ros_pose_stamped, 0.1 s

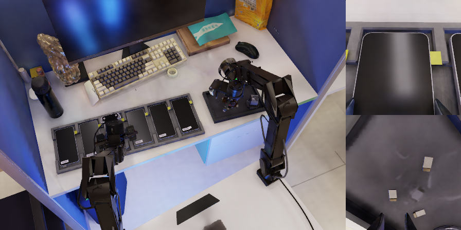R 319 -344 42, 1 -1 -100, 51 -86 2, 21. L 444 134 19, 72 -14 -68, -19 -98 -1, 76. Camera -226 225 1209, 45 -24 -86, -48 -88 -1
right_pose: {position: {x: 0.3191, y: -0.3437, z: 0.0420}, orientation: {x: 0.964, y: 0.265, z: 0.006, w: 0.007}}
right_gripper: {position: 0.0208}
left_pose: {position: {x: 0.4436, y: 0.1339, z: 0.0191}, orientation: {x: 0.912, y: -0.091, z: 0.398, w: 0.036}}
left_gripper: {position: 0.0758}

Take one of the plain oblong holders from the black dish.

right_pose: {position: {x: 0.3190, y: -0.3437, z: 0.0421}, orientation: {x: 0.964, y: 0.265, z: 0.005, w: 0.006}}
right_gripper: {position: 0.0212}
left_pose: {position: {x: 0.4437, y: 0.1338, z: 0.0191}, orientation: {x: 0.912, y: -0.091, z: 0.398, w: 0.036}}
left_gripper: {position: 0.0643}
